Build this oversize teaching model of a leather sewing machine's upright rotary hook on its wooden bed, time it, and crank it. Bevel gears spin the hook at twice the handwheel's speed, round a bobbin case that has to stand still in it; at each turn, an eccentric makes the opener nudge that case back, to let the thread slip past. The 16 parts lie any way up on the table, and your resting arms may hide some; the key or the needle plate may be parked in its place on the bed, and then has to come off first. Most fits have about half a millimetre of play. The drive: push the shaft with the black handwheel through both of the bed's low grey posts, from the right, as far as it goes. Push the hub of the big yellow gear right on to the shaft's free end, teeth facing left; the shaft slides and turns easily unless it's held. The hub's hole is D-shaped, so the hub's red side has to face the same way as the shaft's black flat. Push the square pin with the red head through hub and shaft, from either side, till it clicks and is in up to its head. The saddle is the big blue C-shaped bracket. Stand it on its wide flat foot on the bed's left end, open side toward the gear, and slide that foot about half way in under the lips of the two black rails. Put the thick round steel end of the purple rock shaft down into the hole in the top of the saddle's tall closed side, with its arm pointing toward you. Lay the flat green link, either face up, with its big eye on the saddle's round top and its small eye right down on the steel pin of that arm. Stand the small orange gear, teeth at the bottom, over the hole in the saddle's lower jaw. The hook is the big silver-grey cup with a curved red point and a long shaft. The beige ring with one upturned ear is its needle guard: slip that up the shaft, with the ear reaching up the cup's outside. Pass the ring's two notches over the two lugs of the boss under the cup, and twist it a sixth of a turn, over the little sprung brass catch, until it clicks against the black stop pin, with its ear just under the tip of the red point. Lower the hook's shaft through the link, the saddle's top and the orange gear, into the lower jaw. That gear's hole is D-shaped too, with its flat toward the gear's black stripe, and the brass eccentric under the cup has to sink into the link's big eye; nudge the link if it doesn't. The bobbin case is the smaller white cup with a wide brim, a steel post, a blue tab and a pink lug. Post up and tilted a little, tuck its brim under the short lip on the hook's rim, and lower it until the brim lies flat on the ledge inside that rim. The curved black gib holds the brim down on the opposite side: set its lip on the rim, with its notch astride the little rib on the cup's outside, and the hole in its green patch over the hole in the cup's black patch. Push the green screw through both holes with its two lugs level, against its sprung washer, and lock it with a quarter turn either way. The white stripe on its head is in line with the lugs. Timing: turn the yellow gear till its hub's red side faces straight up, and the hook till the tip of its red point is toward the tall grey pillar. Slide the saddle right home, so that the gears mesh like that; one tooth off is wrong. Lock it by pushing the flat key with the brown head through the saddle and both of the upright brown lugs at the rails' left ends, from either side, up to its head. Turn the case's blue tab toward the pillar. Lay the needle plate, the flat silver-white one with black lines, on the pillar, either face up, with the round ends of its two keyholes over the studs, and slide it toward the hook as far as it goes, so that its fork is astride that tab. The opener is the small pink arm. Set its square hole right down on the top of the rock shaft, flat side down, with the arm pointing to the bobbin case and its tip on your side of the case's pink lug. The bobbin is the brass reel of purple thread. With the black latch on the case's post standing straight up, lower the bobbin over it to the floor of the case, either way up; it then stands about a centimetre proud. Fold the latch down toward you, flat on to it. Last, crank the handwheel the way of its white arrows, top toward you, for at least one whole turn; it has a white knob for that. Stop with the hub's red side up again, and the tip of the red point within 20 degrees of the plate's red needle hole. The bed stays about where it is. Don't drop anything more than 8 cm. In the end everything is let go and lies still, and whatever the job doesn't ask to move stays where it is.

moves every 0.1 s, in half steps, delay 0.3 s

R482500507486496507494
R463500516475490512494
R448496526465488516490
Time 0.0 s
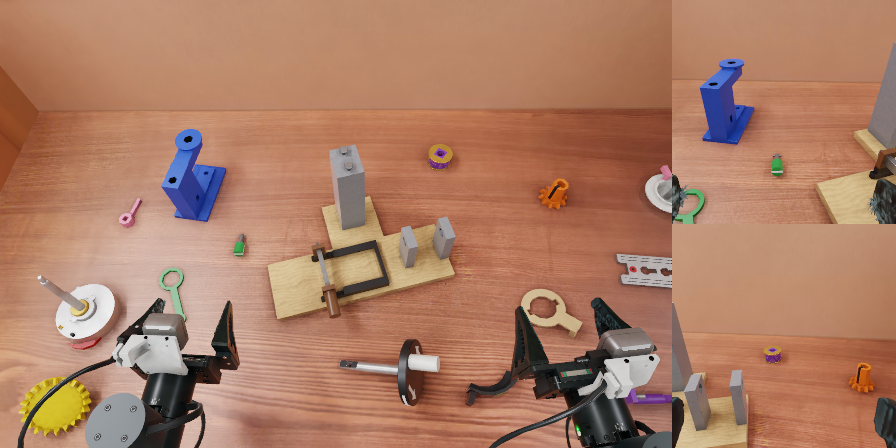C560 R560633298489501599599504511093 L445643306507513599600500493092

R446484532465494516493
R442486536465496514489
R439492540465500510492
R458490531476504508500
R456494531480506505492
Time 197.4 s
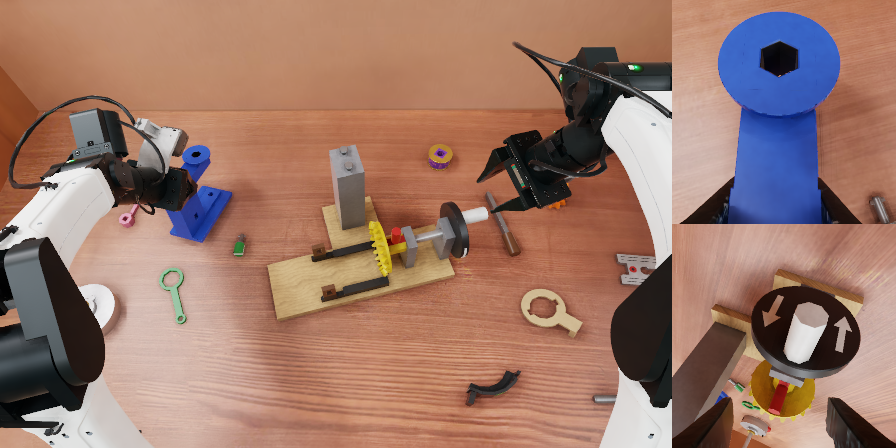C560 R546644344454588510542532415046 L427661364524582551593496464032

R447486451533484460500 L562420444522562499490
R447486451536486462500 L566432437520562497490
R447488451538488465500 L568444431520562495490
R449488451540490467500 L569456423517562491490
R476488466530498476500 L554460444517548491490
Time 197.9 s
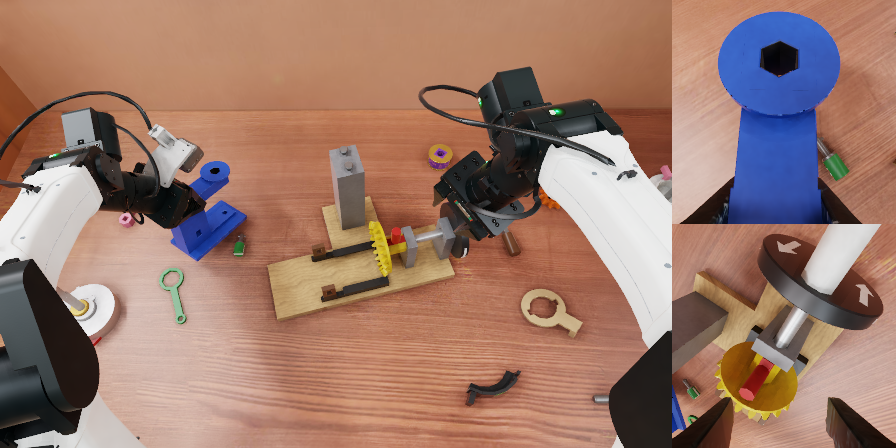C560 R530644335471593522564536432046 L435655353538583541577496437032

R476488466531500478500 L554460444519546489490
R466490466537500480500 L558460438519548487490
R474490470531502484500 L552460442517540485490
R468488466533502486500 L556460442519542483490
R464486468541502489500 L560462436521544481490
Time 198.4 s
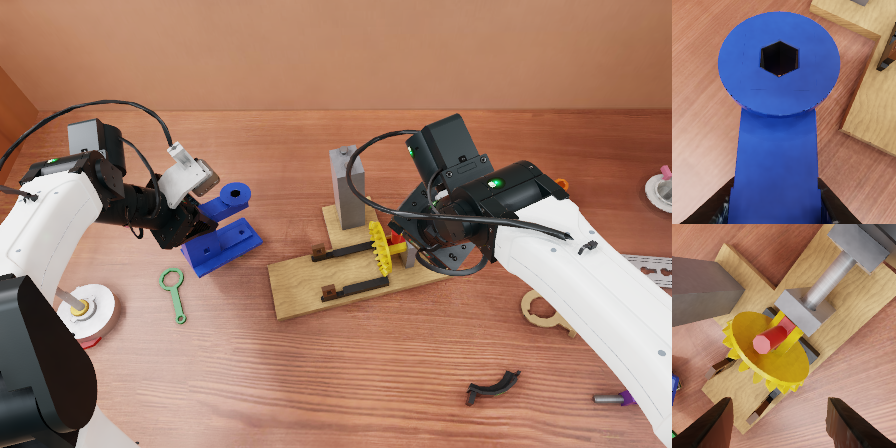C560 R518644328480590539576540448046 L443655342549582529557495418032

R472488468535504490500 L554462440519538481490
R469492462534504494500 L558462438519540479490
R464492466540506497500 L562464436520542477490
R472496470536506496500 L558466440520536477490
R472502466536506498500 L555480456518528477490
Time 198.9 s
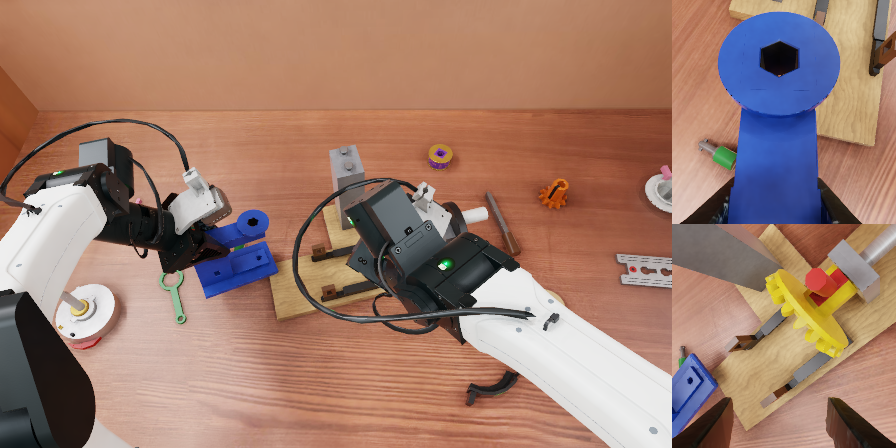C560 R506644322481581556580546462046 L450654332558579519538495408032

R468504468540508501500 L550494471517520479490
R474506466534508502500 L547498477515514481490
R474514466532508504500 L541496481511510483490
R472524470535510508500 L535492486509508483490
R472536466532508504500 L531490488509506483490
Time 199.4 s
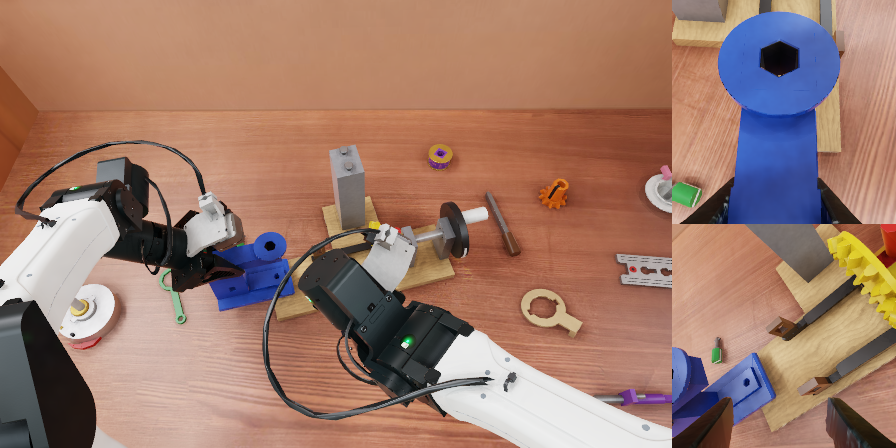C560 R492647315475565572581555478046 L457658326564575513523497403032

R476556464528510502500 L527486488507504484490
R476560466526510504500 L525484484503504484490
R478558467524510504500 L521482483501502486490
R494548474518512501500 L519482483501502486490
R501540478514512501500 L519482483501502486490
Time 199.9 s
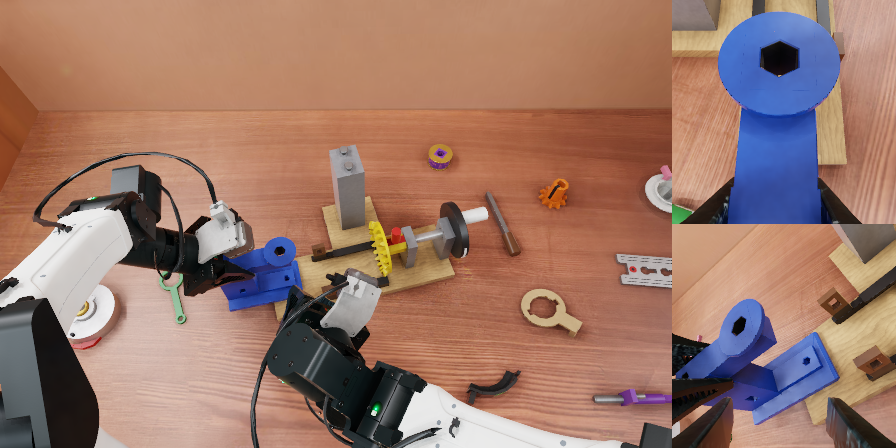C560 R479651309467544583573568493046 L459660326566574514521500402032

R501530482514512503500 L519482485503502486490
R499530480512510505500 L519482485503502486490
R503530480510508501500 L519482483501502486490
R507526484508508501500 L519482483501502486490
R509520485508508501500 L519482485501502488490
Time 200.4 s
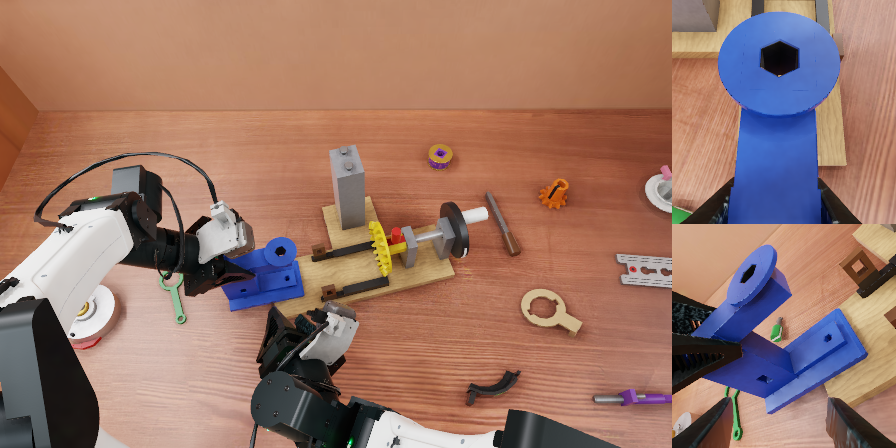C560 R472658305466534588569573499046 L459660326566574514521500402032

R509520485506508500500 L519482485501502488490
R509518485506508500500 L517482483501502488490
R507514485506506502500 L517482485501502488490
R505512488508506503500 L517482485503502488490
R509508489506506502500 L517482485503502488490
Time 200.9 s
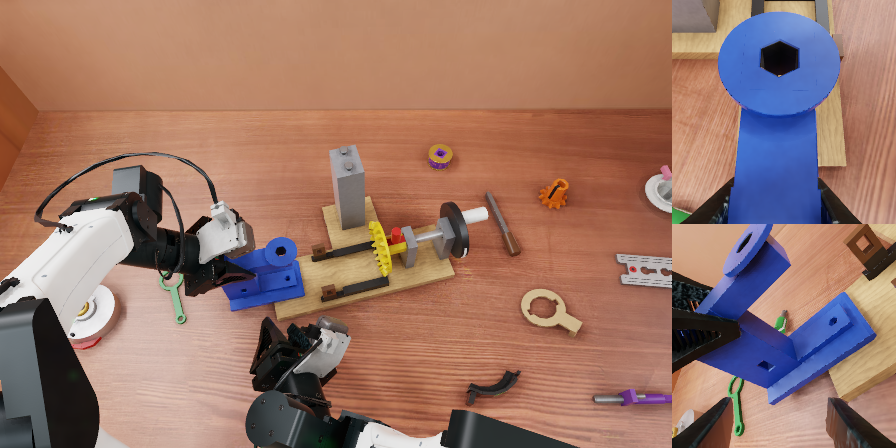C560 R470662303466530589567574501046 L459660326566574514521500402032

R513508491504506498500 L517482483501502486490
R514502493504506498500 L517482483501502486490
R514500493504506498500 L517482485503502488490
R514500493504506498500 L517482485501502488490
R512500493 L517482483501502486490
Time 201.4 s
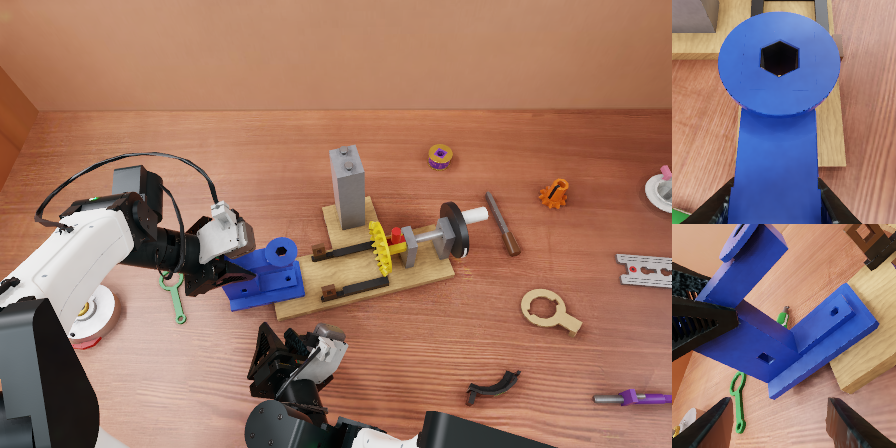C560 R469664302466527590565576502046 L459660326566574514521500402032

R512502493 L517482485501502488490
R512500493 L517482485501502486490
R512500493 L517482485501502486490
R512498493 L517482485501502488490
R512500493 L517482485501502488490
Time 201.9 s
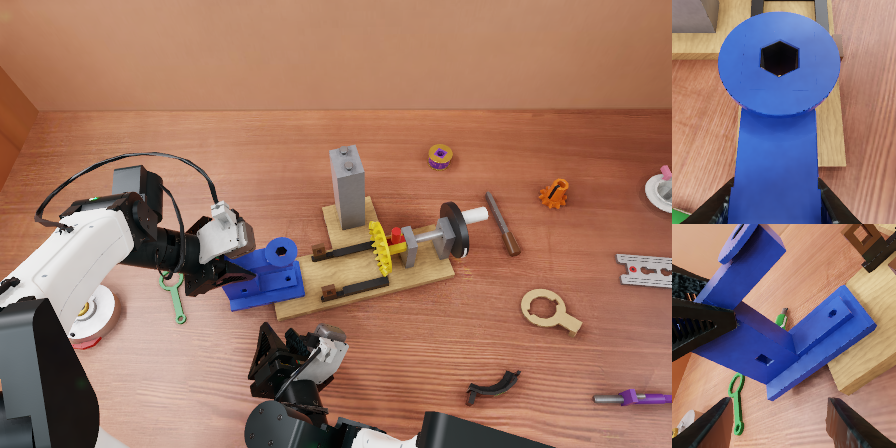C560 R469664302467527590566575502046 L459660326566574514521500402032

R512498493 L517482485501502486490
R512500493 L517482485501502486490
R512500493 L517482485501502488490
R512500493 L517482485501502488490
R512500493 L517482485501502486490
R512500493 L517482485501502486490
R512502493 L517482485501502488490
R512504495 L517482485501502488490
R508502497 L517482485501502488490
R506502498 L517482485501502486490
R506502498 L517482485501502486490
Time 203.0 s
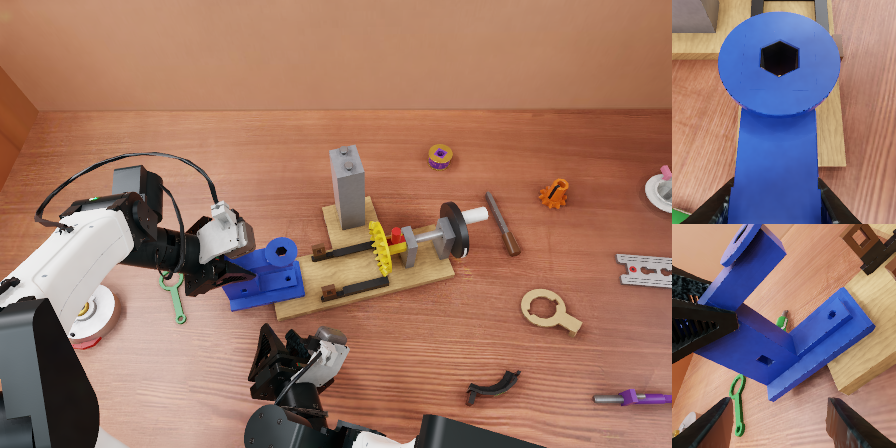C560 R470663301468526591565576502046 L459660326566574514521500402032

R504502498 L515482487503502488490
R504504498 L515482489503502488490
R504502498 L513482487503502488490
R504502498 L513480489503502490490
R504502498 L513480489503502490490
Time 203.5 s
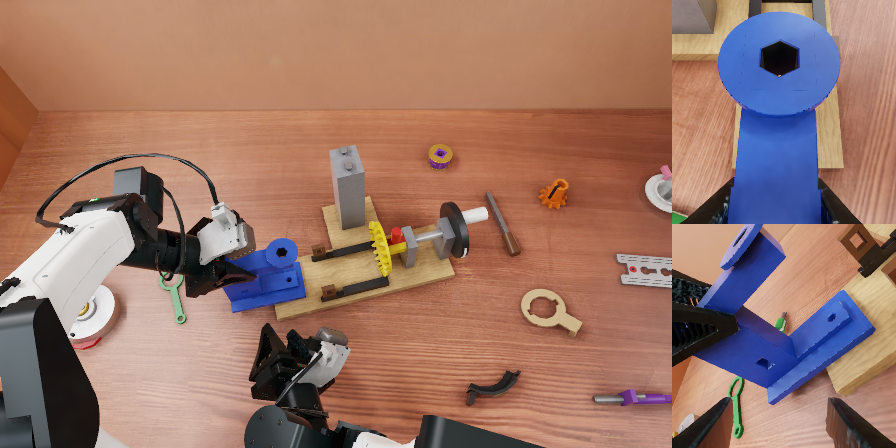C560 R470663301468526591566576502046 L460660325567573513521499402032

R504502498 L509486491502502494490
R504502498 L506492494502500496490
R504502498 L502496496502500498490
L502496494
L504496494
L504496494
L502496494
L502496494
L504496494
L504496494
L504496494
L502496494
L502496494
L504494494
L506492494
L508490493502500494490
L507488491502502494490
L509486491501502492490
L509484491503502492490
L511482491503502490490
L513480489503502490490
L513480489503502490490
L513480491503502490490
L511480491503502490490
L511480491503502490490
L511480491505502490490
L512480493505502490490
L511480491503502490490
L511480491503502492490
L512480493505502492490
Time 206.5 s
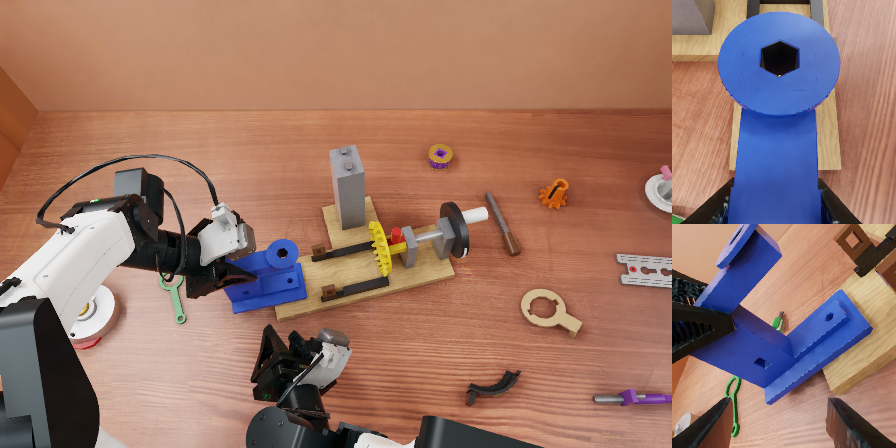C560 R471664301469526591566575501046 L460660325567573513521498402032

L512480493505502492490
L511480491503502492490
L511480491503502492490
L511480491503502492490
L512480493505502492490
L512480493505502492490
L510480495505502492490
L510480495503502492490
L510480495503502492490
L510480497505502492490
L510480497505502492490
